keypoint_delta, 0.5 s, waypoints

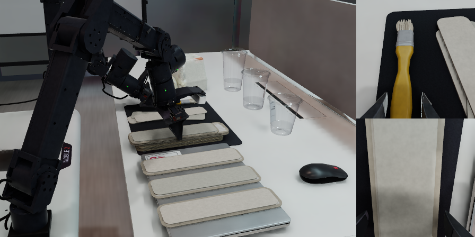R -10 435 921, 24 97 7, 30 0 -95, 80. L -63 463 1184, 80 58 14, 18 0 -98, 36. Camera 475, 0 40 92, 100 0 0

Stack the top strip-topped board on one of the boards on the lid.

R500500500506499483495499517 L500501500492500535505500463
